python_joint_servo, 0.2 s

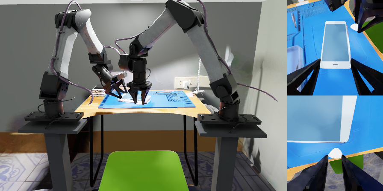R joints 57 121 84 -52 0 71, 212 17 27, 0 1 -100, -24 -97 -1, 31. L joints -13 119 69 -39 45 91, 317 112 34, -15 -70 -70, -97 24 -3, 71. Camera -677 -64 316, 96 7 -28, 7 -100 -1
right.servo_j([0.997, 2.114, 1.458, -0.904, -0.006, 1.235])
right.gripper.move(0.031)
left.servo_j([-0.234, 2.078, 1.198, -0.674, 0.792, 1.589])
left.gripper.move(0.071)

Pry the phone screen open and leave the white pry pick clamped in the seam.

right.servo_j([0.980, 2.111, 1.457, -0.903, -0.002, 1.224])
right.gripper.move(0.000)
left.gripper.move(0.057)
